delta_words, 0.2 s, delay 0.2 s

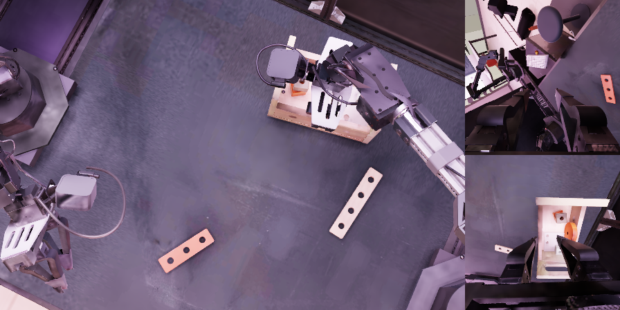R 150 1080 303, -16 99 3, 21 1 98, 39. L -248 940 -2, 43 61 -67, -1 74 67, 35. Camera 1212, 0 98 18, 100 0 0

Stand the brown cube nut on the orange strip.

R left 3 up 16 away 16 ccw 2 tipleft 1 open 2 L right 0 close 1
